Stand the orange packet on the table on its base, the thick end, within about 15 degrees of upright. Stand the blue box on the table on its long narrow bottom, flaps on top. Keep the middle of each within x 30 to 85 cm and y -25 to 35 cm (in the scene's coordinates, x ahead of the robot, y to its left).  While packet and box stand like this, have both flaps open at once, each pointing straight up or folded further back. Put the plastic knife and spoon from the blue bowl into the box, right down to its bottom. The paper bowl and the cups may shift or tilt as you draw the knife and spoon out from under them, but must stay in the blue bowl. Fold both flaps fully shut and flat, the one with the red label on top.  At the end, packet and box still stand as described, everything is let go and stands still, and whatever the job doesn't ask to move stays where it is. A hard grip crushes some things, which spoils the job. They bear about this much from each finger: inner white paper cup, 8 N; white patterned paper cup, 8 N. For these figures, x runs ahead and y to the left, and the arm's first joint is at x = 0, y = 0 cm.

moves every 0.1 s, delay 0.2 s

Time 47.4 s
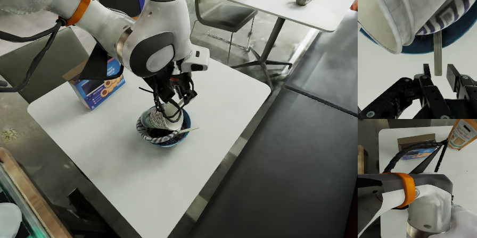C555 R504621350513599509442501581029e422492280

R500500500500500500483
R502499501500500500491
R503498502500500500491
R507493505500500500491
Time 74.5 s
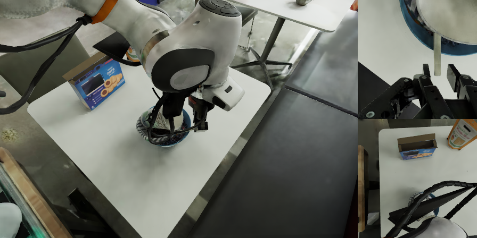C555 R514619320497600499495501600031e424492275

R500509501
R500507501
R500504501
R499502501
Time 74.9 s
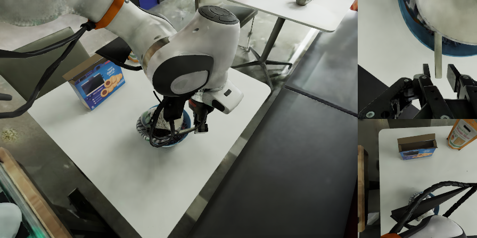C555 R514622320498600499495501600031e425493276

hold
hold
R498501500
R497501500
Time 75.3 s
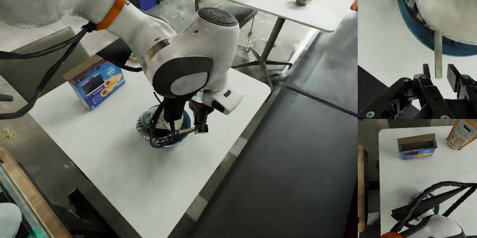C555 R515622320498600500495500600031e425493276

R498500499
R498498499
R499497498
R499497498
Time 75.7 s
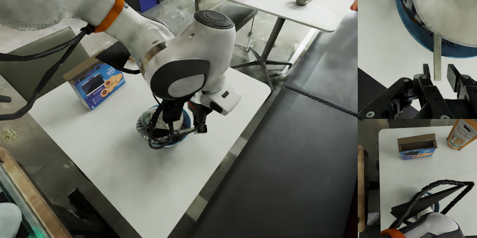C555 R514623321500600500495500600031e425493276

R499497498
R500497498
R500498498
hold
hold
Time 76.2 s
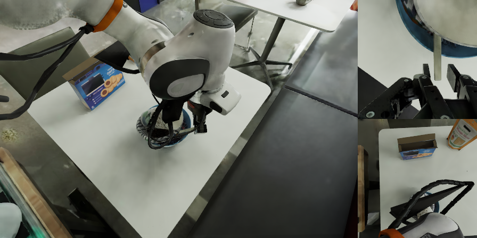C555 R514623321500600500495500600031e425493276

hold
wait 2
R500500500499500500470
R500500500499500500470
R500500500500500500473
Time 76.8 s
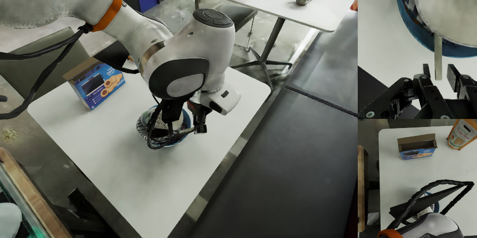C555 R514622320500600500495500600029e425492276

R500500500500500500482
R503499500500500500491
R506498500500500500491
R514494500500500500491
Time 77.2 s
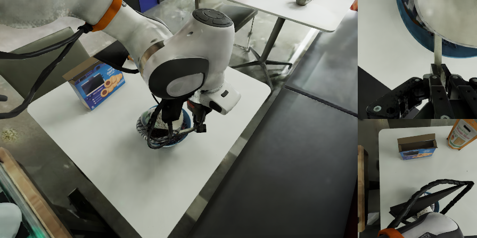C555 R514622321500600500495500600009e424492276

R523490501
R534485501
R542484502500499500491
R548484503500499499491
R552485504500499498491
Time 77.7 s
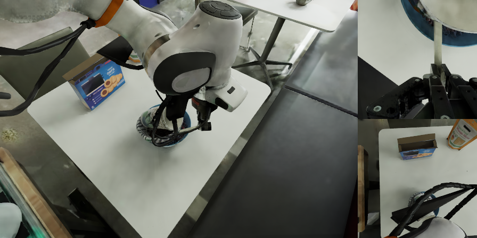C555 R519618320501600500496500600009e425493276

R542492504
R544491504499499498491
R547488504499499497491
R551484503499499495491
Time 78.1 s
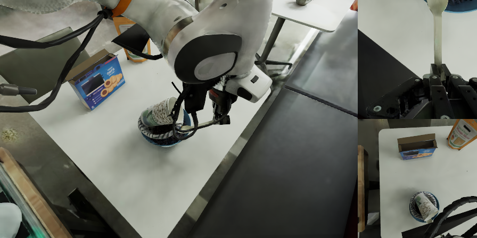C555 R531611321504600500496500600009e428496276

R552482502499499495491
R542491507499506493491
R532500512499513491491
R519506518499519489491
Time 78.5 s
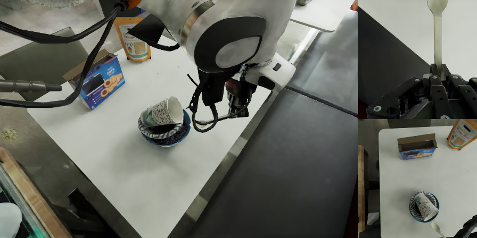C555 R541605322509600501496499600009e430498277

R512507524499522487491
R500503528499523485491
R490499528500523483491
R479493526500521483491
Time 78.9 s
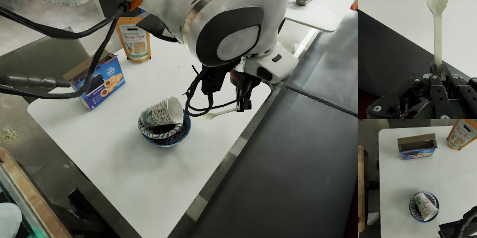C555 R546603327519598500513498599009e430500281

R469487523499518483491
R467484516499514486491
R463481514500512487491
R461481512500510487491
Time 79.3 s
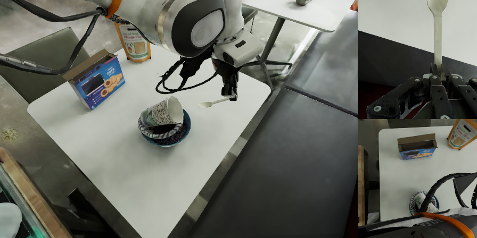C555 R541602337535593493532494594009e422497288

R459480513499509487491
R468487509499506491491
R466487511499504491491
R466485511499503491491
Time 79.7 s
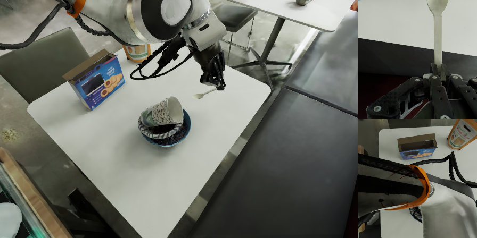C555 R531595342546588488541491591009e411491290

R463482512498503489491
R469486511499502492491
R466485511498502493491
R465483510497502493491
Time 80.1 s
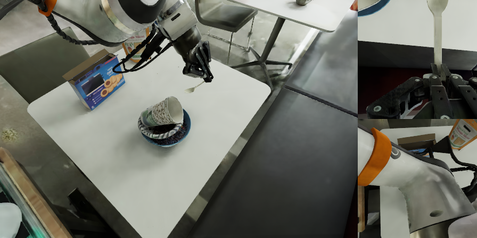C555 R522591346553583485543488589009e403487290

R462479511496501491491
R469483509497501493491
R467482509496500493491
R467481509496500493491
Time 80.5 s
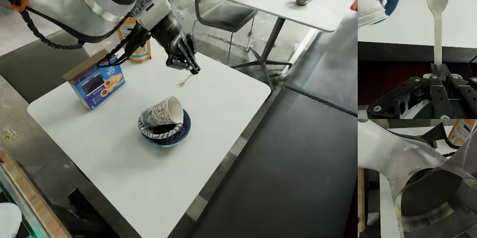C555 R512587350559579483544487589009e397484288

R463478511495499491491
R471482509496499493491
R469481510496499493491
R468480511495499493491
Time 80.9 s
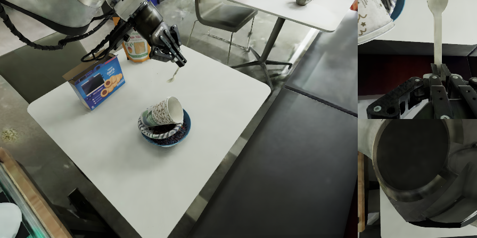C555 R501582354564574480543488589009e392481285

R464477513495498492491
R471481512496498493491
R468481513496497493491
R467480513495497493491
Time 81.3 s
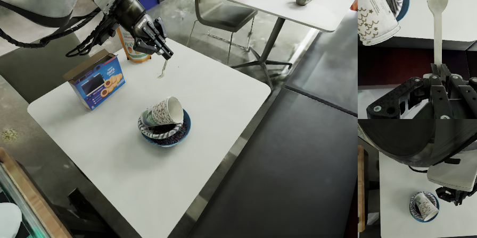C555 R492578357568570477542490590009e388479283

R463478515494496493491
R470481513496497494491
R469480514495496494491
R468480514495496493491
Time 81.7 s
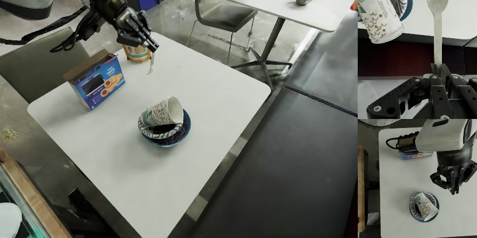C555 R480574361572565475539493592009e385478281

R463478516494495493491
R471481514495496494491
R469481515495495494491
R469480516494495494491
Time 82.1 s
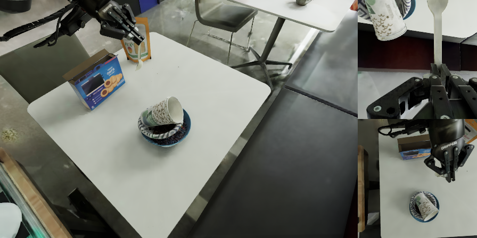C555 R471570364575561474536497593009e383477280

R464478519493494494491
R472481517494495494491
R471480520494494495491
R470480521492493495491
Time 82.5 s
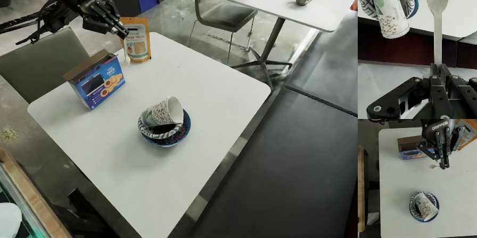C555 R459567367578557473531502595009e380477280

R465479523491492495491
R473482521493493496491
R470484522492492496491
R469486523491492497491
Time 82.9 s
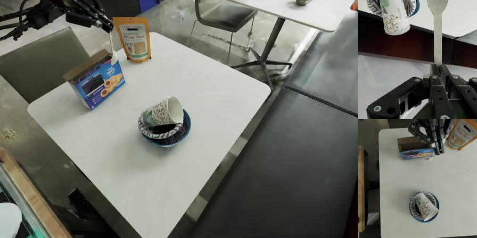C555 R450564370580554474527507596009e378477280

R466487524490491497491
R471488523492493497491
R473492522492493498491
R478495521493494499491
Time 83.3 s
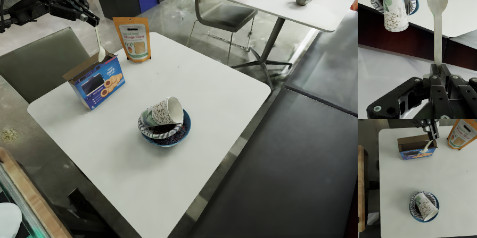C555 R438561374583551477519514597009e375477280

R480497520493495499491
R482498518494496499491
R483499517495497500491
R485499516496497500491
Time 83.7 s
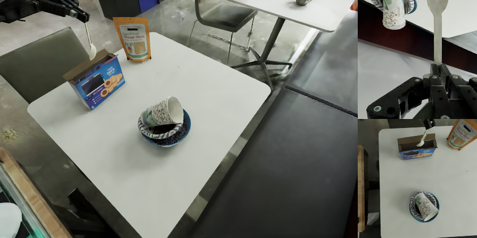C555 R433561376584550479513519597009e373477281

R487498515496497500491
R488498514496498499491
R489498513496498499491
R488498514496498499491
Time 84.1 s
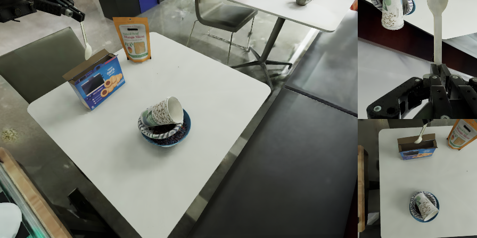C555 R429561378584550480510522597009e372478282

R490498513497499499492
R493498512
R495498511
R497498511
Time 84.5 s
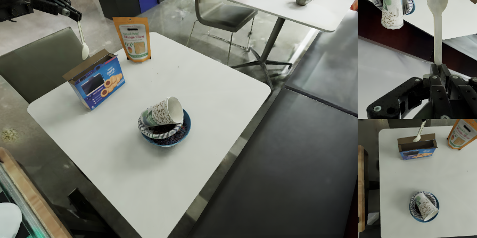C555 R427561378585549481508523597009e372478282

R497498510
R497498510
R497499509
R499500507
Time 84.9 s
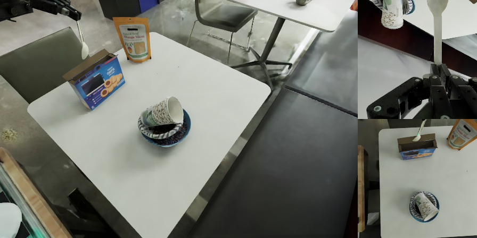C555 R426561379585549480508524597009e371478283

R501501504
R502501501
R502500500
hold
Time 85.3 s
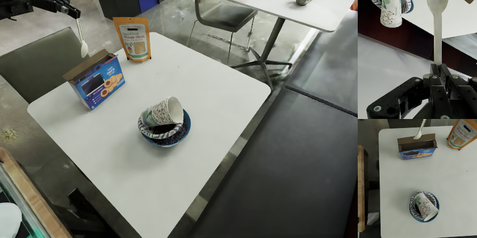C555 R425561381585548480509525596009e370479285

hold
R499499498
R499499498
R499499498
R500499498
R500499498
R500499498
R500499498
R500499498
R500500498
R500501498
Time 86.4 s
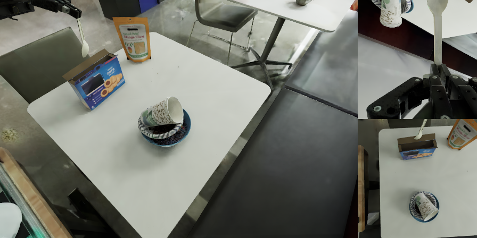C555 R426561382585548480509525596009e370480286

R500501498
R500502498
R500501499
R500501499
hold
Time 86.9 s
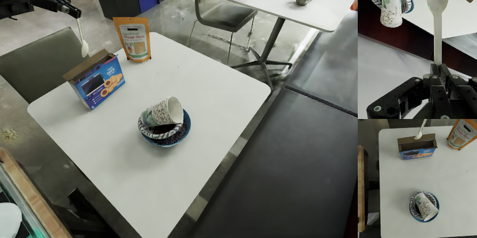C555 R426561381585548480509525596009e371479285

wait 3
R497514498
R495527495500499501492
R493540492
R493548491
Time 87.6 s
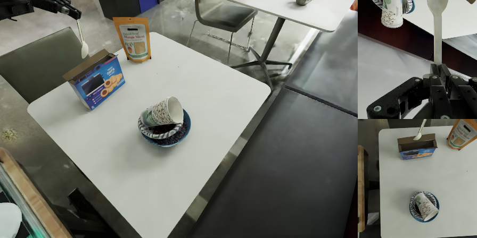C555 R426562380585548479509526596009e371479285

R493552491
R493554493
R495547496
R495546496
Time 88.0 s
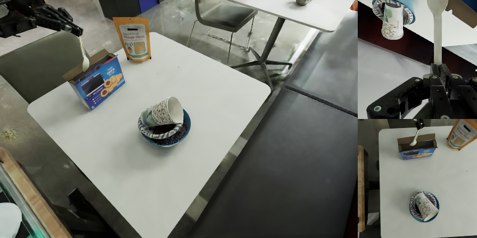C555 R423574376585549480507527596009e370480286

R496544497
R496542497
R498532499
R499528501
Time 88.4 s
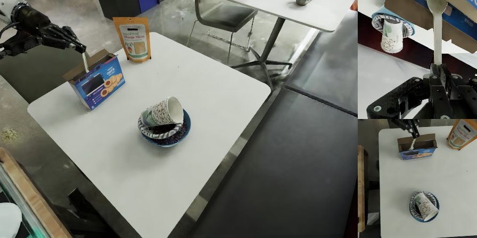C555 R421586373585549480507527596009e368482290

R500524502
R500523502
R500522501
R500520502
